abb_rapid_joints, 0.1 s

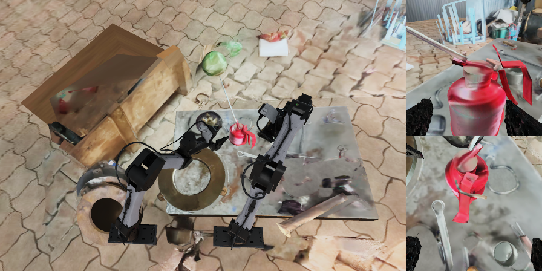R joints -29 126 131 -91 -35 -85, 422 -353 204, 32 48 -82, 83 -55 0, 93. L joints -36 131 70 56 23 2, 443 -169 119, 52 -85 -8, -85 -52 0, 64. Camera -125 -195 1158, 47 10 -88, 4 -99 -9
T_ROB_R: MoveAbsJ [-29.4,126.0,130.6,-91.1,-34.7,-85.0], vmax, fine, tool0;
T_ROB_R: g_MoveTo 93.0;
T_ROB_L: MoveAbsJ [-35.6,130.7,69.9,55.9,22.6,2.3], vmax, fine, tool0;
T_ROB_L: g_MoveTo 64.2;

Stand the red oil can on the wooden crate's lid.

T_ROB_R: MoveAbsJ [-29.9,125.5,130.5,-92.3,-36.2,-85.5], vmax, fine, tool0;
T_ROB_R: g_MoveTo 93.7;
T_ROB_L: MoveAbsJ [-36.0,133.2,70.9,56.9,24.0,2.1], vmax, fine, tool0;
T_ROB_L: g_MoveTo 64.4;
